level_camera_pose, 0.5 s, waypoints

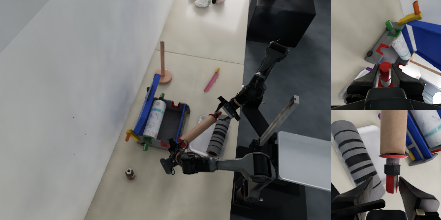R 311 1095 669, -50 86 -8, -61 -29 73, 53. L 37 1028 432, -24 76 60, -43 -64 64, 23. Camera 1234, 0 84 54, 100 0 0
R578774417450586492439471573053 L509757358476576560457436564023

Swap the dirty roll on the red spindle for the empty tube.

R577773418438578507448452570054 L509758358482584551451447569000
